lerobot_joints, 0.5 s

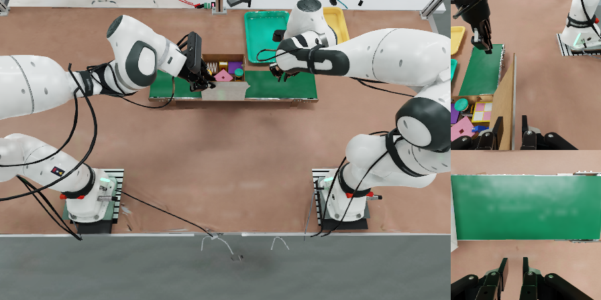R joints -23 -11 56 -137 11 130 25, 398 -263 217, 0 0 -100, 0 -100 0, 22. L joints -26 -16 -28 -138 -61 148 82, 294 21 346, 3 -67 -74, -100 0 -4, 27. Camera -224 -12 1124, 33 -2 -95, -1 -100 1
{"right_j1.pos": -23.4, "right_j2.pos": -10.6, "right_j3.pos": 56.0, "right_j4.pos": -137.0, "right_j5.pos": 10.9, "right_j6.pos": 130.2, "right_j7.pos": 25.5, "right_grip.pos": 25, "left_j1.pos": -26.0, "left_j2.pos": -15.9, "left_j3.pos": -28.4, "left_j4.pos": -138.3, "left_j5.pos": -61.2, "left_j6.pos": 148.4, "left_j7.pos": 82.1, "left_grip.pos": 30}

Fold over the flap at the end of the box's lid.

{"right_j1.pos": -23.4, "right_j2.pos": -10.6, "right_j3.pos": 56.0, "right_j4.pos": -137.0, "right_j5.pos": 10.9, "right_j6.pos": 130.3, "right_j7.pos": 25.5, "right_grip.pos": 25, "left_j1.pos": -26.0, "left_j2.pos": -15.9, "left_j3.pos": -28.4, "left_j4.pos": -138.1, "left_j5.pos": -61.2, "left_j6.pos": 148.4, "left_j7.pos": 82.1, "left_grip.pos": 0}
